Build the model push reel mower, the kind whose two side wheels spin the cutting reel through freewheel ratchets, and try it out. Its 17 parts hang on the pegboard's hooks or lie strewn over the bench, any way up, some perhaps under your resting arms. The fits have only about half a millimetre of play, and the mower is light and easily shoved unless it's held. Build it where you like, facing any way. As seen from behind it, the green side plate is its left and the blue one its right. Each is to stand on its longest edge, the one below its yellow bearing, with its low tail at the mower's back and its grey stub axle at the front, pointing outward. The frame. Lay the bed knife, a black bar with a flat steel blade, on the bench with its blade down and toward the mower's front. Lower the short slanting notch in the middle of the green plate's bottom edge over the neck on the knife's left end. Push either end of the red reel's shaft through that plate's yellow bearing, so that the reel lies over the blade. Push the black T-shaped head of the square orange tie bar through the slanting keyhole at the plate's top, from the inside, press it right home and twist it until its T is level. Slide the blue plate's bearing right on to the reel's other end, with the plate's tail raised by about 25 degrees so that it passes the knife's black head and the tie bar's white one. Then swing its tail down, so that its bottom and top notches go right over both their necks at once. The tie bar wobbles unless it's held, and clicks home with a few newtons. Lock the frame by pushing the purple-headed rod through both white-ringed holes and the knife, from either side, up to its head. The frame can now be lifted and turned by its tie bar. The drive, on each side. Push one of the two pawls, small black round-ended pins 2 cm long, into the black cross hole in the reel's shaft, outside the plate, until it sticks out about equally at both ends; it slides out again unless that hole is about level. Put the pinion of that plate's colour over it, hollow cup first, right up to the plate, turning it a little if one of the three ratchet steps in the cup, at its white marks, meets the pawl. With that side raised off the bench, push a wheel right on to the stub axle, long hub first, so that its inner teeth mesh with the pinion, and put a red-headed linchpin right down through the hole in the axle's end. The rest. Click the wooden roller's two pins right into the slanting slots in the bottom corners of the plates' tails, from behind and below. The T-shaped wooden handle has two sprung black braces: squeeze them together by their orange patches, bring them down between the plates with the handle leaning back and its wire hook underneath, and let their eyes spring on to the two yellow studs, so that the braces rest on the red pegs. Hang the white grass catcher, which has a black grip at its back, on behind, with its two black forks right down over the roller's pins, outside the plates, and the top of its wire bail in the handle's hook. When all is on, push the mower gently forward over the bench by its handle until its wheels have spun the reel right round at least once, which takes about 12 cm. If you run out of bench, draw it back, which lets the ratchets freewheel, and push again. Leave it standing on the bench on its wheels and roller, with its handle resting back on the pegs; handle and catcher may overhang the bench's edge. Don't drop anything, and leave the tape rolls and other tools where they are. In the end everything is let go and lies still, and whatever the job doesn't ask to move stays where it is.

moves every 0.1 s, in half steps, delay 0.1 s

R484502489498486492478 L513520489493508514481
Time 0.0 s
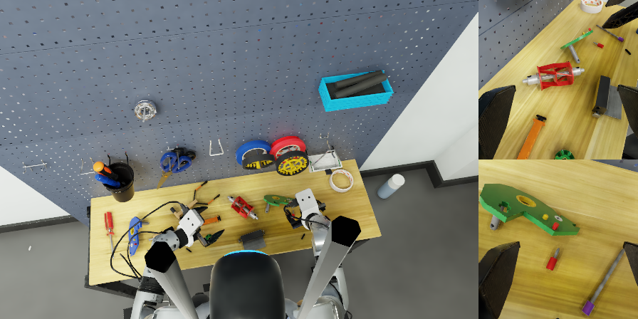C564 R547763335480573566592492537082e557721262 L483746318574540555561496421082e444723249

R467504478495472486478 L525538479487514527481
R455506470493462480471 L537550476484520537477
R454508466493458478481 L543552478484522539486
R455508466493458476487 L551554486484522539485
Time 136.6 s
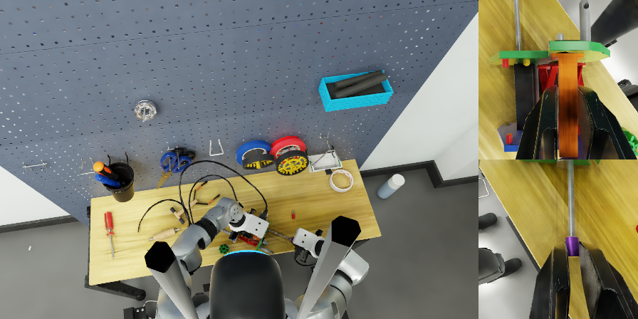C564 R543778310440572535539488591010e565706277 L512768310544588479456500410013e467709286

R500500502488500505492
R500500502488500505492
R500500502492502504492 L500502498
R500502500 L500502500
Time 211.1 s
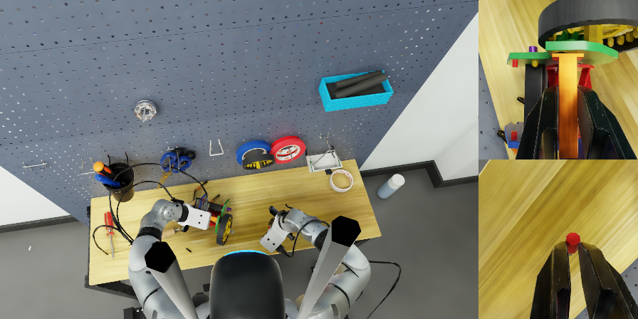C564 R523765318468594515429466561009e565705278 L479760323566574511476535409013e445708279

R450466498480530537492
R450466498480532537493
R448466498478530537493
R444468495478530535493
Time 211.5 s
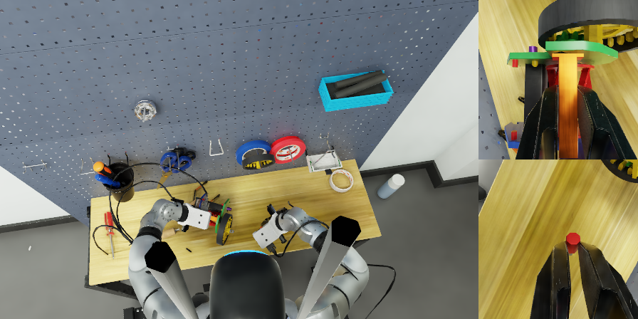C564 R517762316455589510445464575009e564707277 L478760323566574512476535409013e445708279

R444468497480530535493
R442470493480530535493
R440468495480530535493
R436466497480530537493
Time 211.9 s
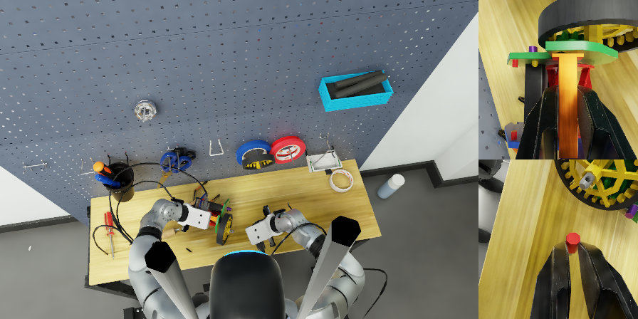C564 R507759313440579507468468589009e562711275 L478760323566574512476535409013e445708279

R440468497480530533492
R458474502487522525492
R466478502491518520492
R468480503491516520493
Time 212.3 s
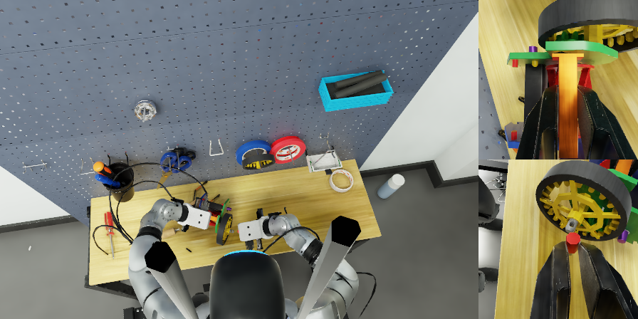C564 R499757312431571508484474595009e560714273 L478760323566574512476535409013e445708279

R464478498491514520492
R470478503493514518492
R478482503495510514492
R482488505495508512492
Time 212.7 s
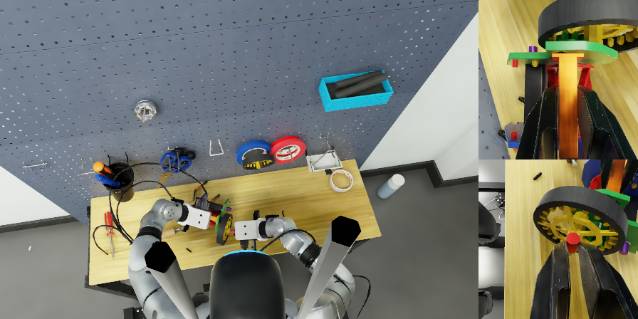C564 R495755311426566510494478597009e558716272 L478760323566574512476535409013e445708279

R484494505495508512492
R484500505495508512492
R484500505495508512492
R486496505500506510492
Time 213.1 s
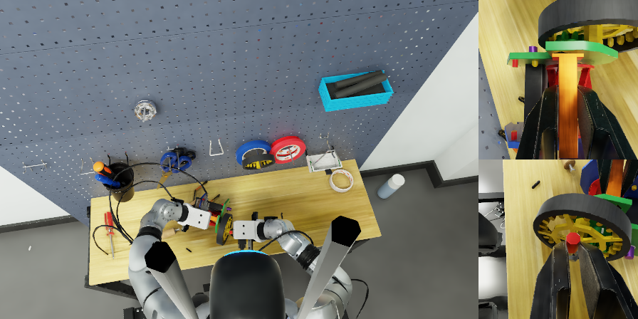C564 R493756310423563511499481598009e557717271 L478760323566574512476535409013e445708279

R490492506500504506492
R492488506
R492488506
R492488506
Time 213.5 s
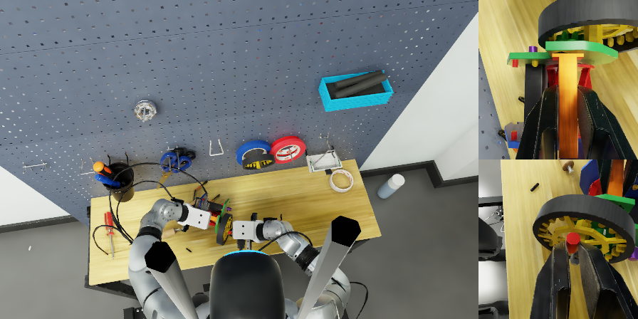C564 R492757310423562512501482598009e556718271 L478760323566574512476535409013e445708279

R492488506
R494488506
R496492504
R498494502
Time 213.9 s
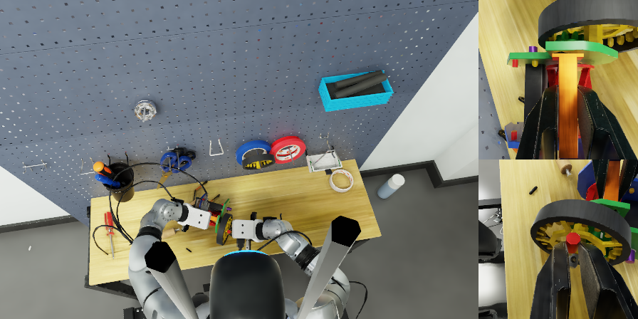C564 R492756311422561512502482598009e556718271 L479760323566574512476535409013e445708279

hold
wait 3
R502504502
R504506504500500502492
R506508504
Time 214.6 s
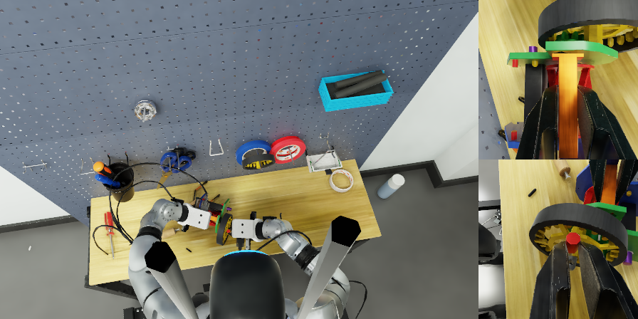C564 R492756311422561513502482598009e556718271 L479760323566574512476535409013e445708279

R506508504
R504506502
R502506500
hold
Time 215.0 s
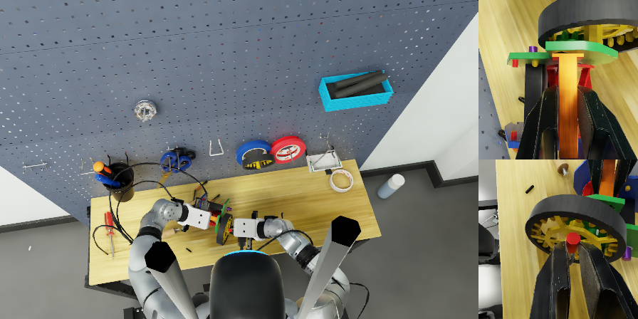C564 R492757312421560513502482598009e556718271 L479760323566574512476535409013e445708279

hold
hold
R500504498
R502506498
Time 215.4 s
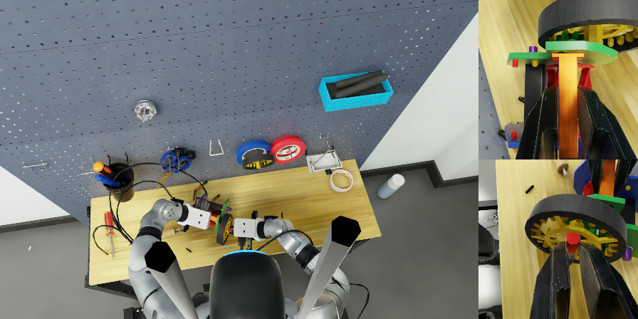C564 R492757312421560513502482598009e556718271 L479760323566574512476535409013e445708279

R502508498
R502510498
R502512500
R502514500
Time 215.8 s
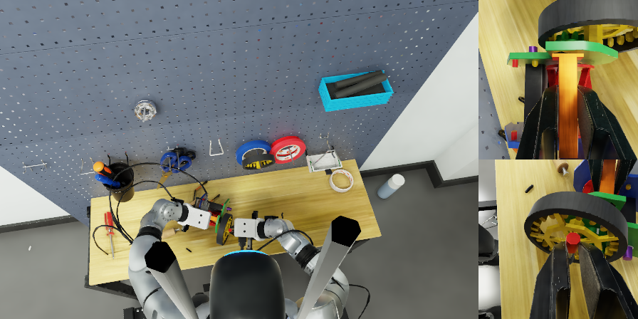C564 R493758312421559513502482598009e556718271 L479760323566574512476535409013e445708279

R502510498
R502506500
hold
R502504498
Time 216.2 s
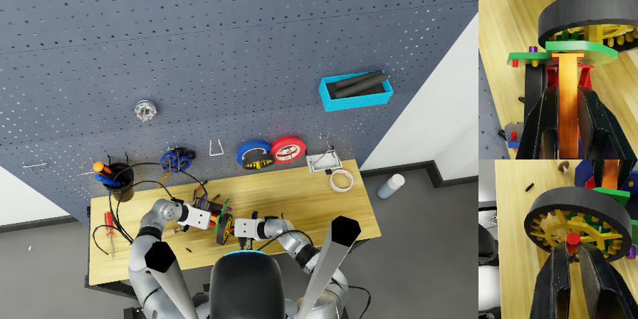C564 R493759312421559513502483598009e555718271 L479760323566574512476535409013e445708279

hold
hold
R502506500
R502508500
R502512502
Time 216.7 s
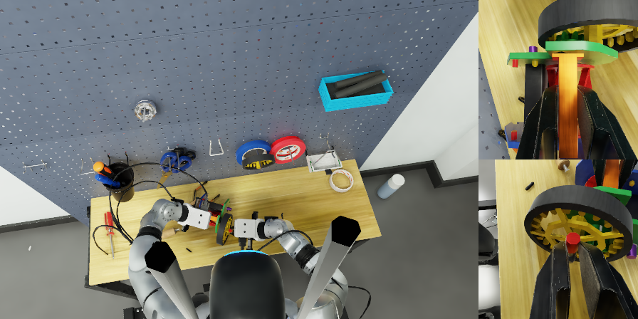C564 R493760312421560513502482598009e555718271 L479760323566574512476535409013e445708279

R502512502
R502512502
R502512502
R502508502
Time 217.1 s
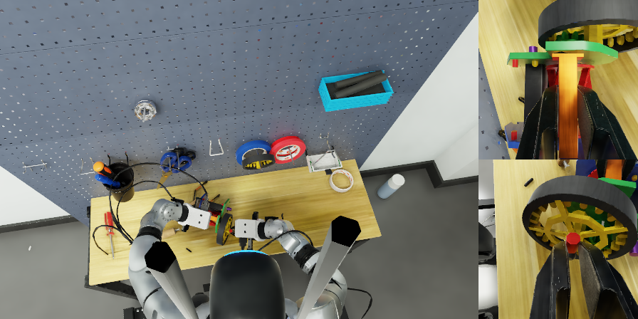C564 R493761313421560513502482598009e554719271 L479760323566574512476535409013e445708279

R502504500
hold
hold
R500502500500500500514 L503498512498488502490
R500502500500500500511 L509496524496476504490
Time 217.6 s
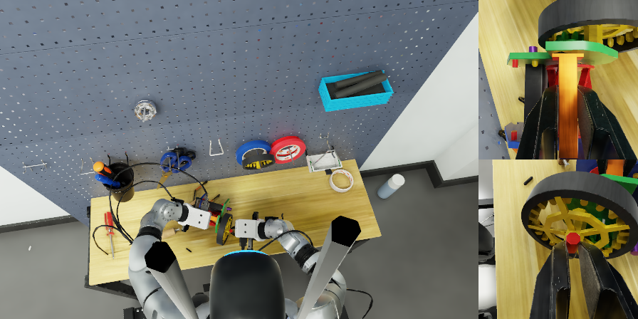C564 R493762313421560513502482598010e555719271 L479760323566575512477535409013e445708279

R524486495498502500509 L514494535496468506490
R544470490 L514494537494466506490
R561470485494512504506 L512490543496464504490
R567488481490522504505 L504490546498460506490
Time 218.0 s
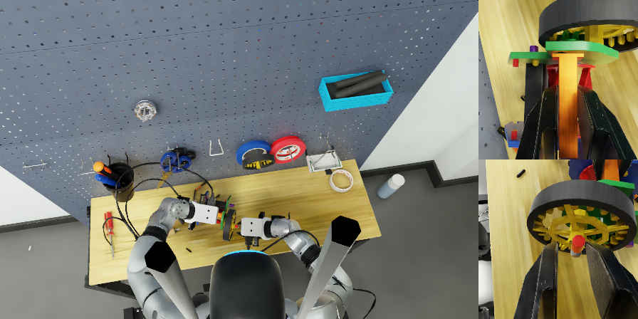C564 R499759313422561515504481598022e558717270 L482760327560578518488531406013e444708278

R556494495494526504500 L507488532498474504490
R558492507496530504508 L509494514498488502490
R568498505494534502508 L506496506
R562500503494530500500 L502494502
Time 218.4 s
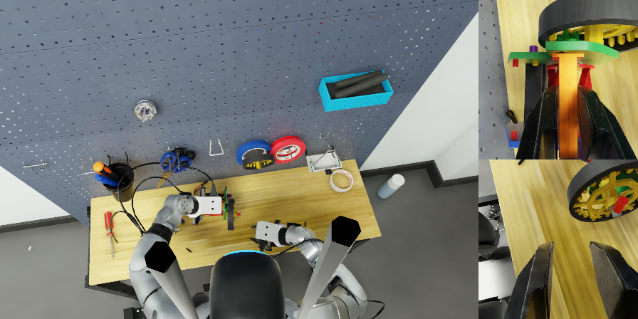C564 R510760311424561523519486597031e565716262 L482760332554580525501529404013e445708279

R562498505496530502505 L504494502
R572502503494536502500 L502494502
R562504503494530500500 L500496502
R560500505496532500505 L500496502
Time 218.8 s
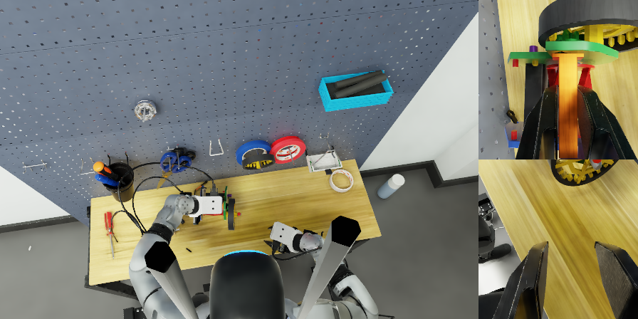C564 R522761310430563534536491593037e570713256 L482759332555580525501529404013e445708279

R572504501494538500505
R560504499494530500500
R560504503496532500505
R568508501494536500505
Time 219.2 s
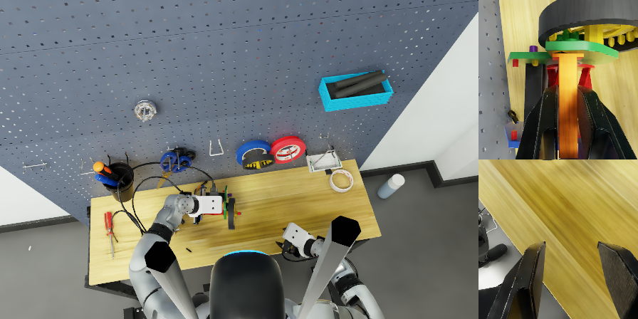C564 R532762310437564545553493584043e572711250 L482759332555580526502530404013e445708279

R584514494490544500505
R586514496490546498500
R588516496490548498500
R590518496490548498500
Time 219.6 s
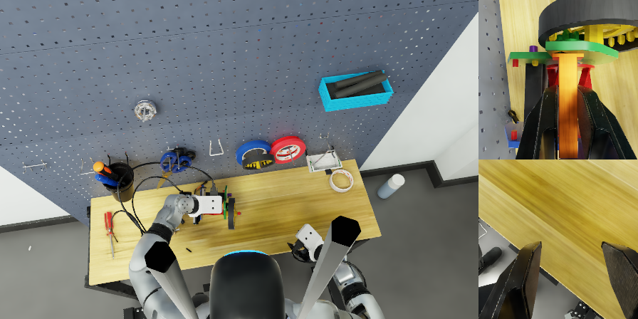C564 R543764309448567554571497571047e573710245 L482759332555580526502530404013e445708279

R592522496488548497500
R592524496488548497500
R594528498488548497500
R596530498488548497500
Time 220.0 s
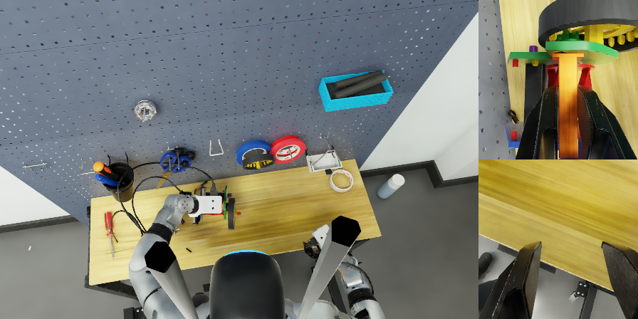C564 R558768309467571562588500547048e573710243 L482759332555580526502529404013e445708279

R568524495490534498500
R564522495492532500500
R562520497492530500500
R566520499492532498500
